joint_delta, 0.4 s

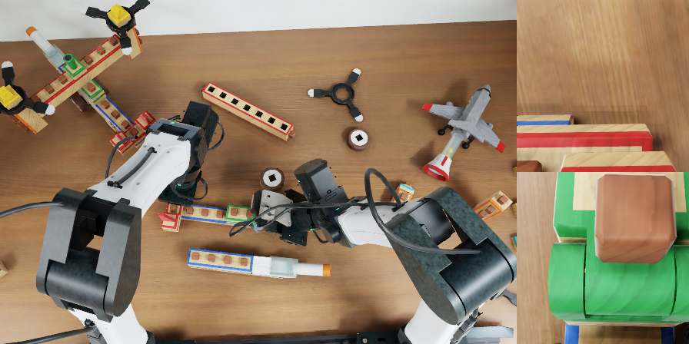R joints 29 106 37 11 -33 -41, 262 6 14, 11 69 -71, 99 -17 -1, 31. L joints -19 109 71 -54 -16 -98, 328 188 60, 4 27 -96, 98 -18 -1, 31. Camera 30 27 893, 36 -1 -93, -5 -100 -1

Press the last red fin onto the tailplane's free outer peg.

R499504487500506501469 L502513500497503502469
